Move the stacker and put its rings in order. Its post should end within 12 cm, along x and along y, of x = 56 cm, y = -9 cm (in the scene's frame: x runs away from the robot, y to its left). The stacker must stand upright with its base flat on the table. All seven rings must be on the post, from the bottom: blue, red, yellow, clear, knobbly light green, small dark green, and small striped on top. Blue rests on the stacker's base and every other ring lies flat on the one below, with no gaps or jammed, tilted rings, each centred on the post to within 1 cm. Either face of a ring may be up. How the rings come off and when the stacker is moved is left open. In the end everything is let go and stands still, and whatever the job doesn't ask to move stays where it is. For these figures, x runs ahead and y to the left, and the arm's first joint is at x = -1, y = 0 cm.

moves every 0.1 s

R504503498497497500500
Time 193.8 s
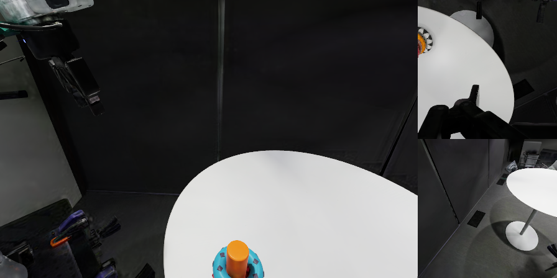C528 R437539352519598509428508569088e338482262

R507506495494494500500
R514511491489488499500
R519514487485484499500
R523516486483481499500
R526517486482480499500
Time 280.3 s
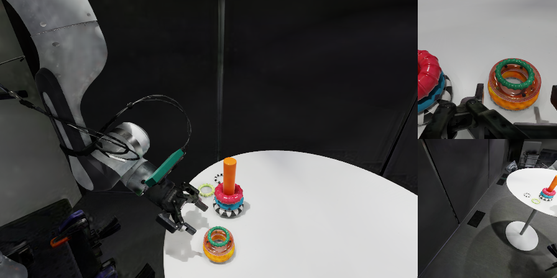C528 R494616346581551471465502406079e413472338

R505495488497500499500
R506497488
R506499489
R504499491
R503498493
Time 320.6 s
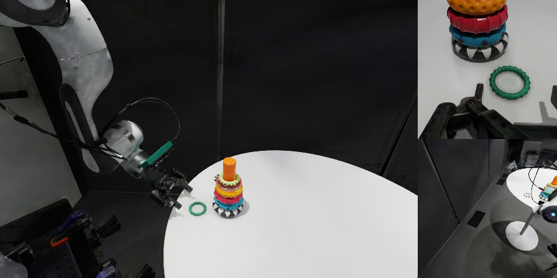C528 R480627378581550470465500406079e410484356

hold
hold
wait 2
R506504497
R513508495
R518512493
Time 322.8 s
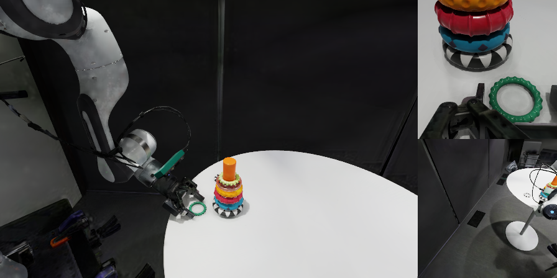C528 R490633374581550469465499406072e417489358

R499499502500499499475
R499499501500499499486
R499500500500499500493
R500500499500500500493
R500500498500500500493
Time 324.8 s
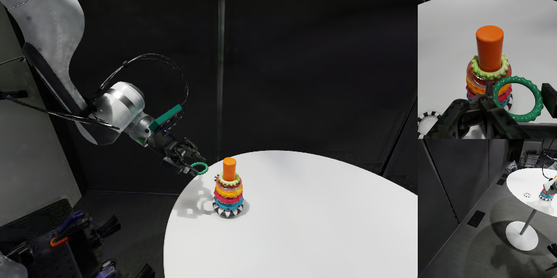C528 R492591378583549472467503406059e402466334

R530436491497502502490
R541459492497502503490
R543478495498502503490
R540493499498501504490
R530499502498501503490
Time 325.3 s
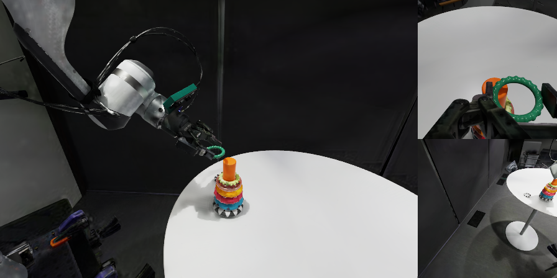C528 R505577375582549471466502406059e401463327

R526505505498500503490
R524507506498500502490
R523508506498500502490
R521506505
R519506504498499501490
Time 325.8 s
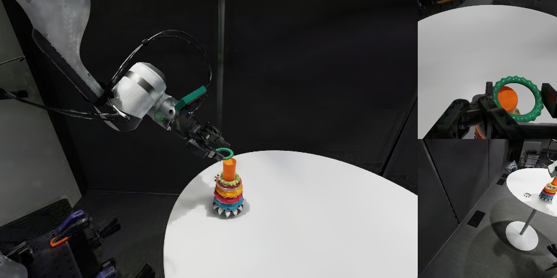C528 R511580376581550470464502407059e404465330

R516506504498499501490
R514507503
R514507503
R514507504
R513506503
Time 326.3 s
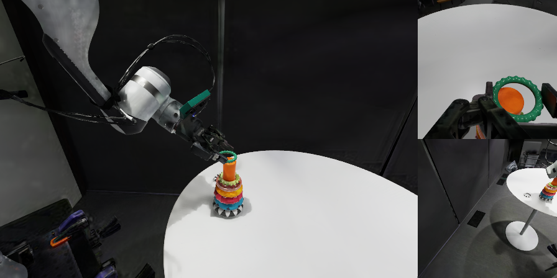C528 R513582377581550470465501406059e406466332

R511504503
R509502503
R508500503
R507499503
R506499502
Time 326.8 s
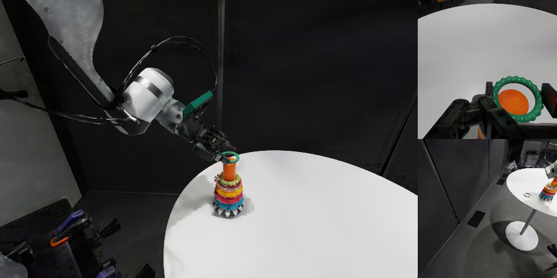C528 R515583377581550470465501406059e408467333

R504500501
hold
hold
R498500502
R498499501
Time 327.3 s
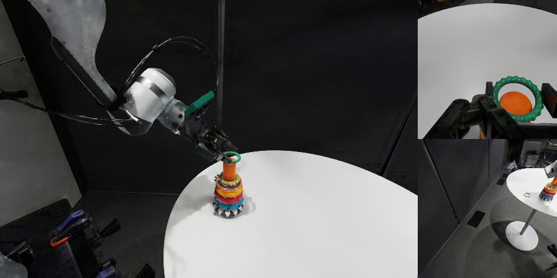C528 R516583378581550470465501406059e408468334

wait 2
R500499498
R499503498
R499507498
R499513499
R499519499
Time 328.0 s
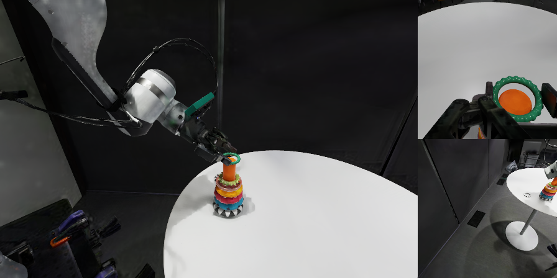C528 R516585377581550470466499406059e409468334

R500529500
R501538501
R502540502
R502540503
R503528503
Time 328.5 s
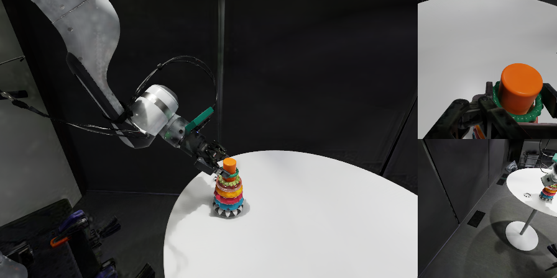C528 R515597377581550469466497406059e413473340

R503517504
R503507503
R502502503
R501500502503500499520
R501501501502500499520
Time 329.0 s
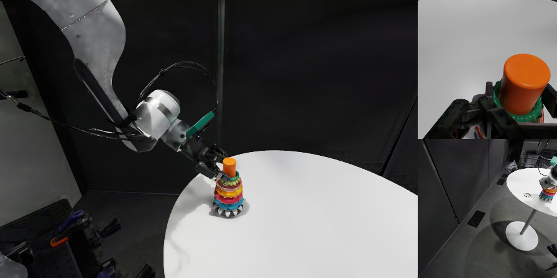C528 R516600377581550469466498406064e415475342

R500501500502500499520
R500501500501500499511
R488499504
R477497508
R464496514
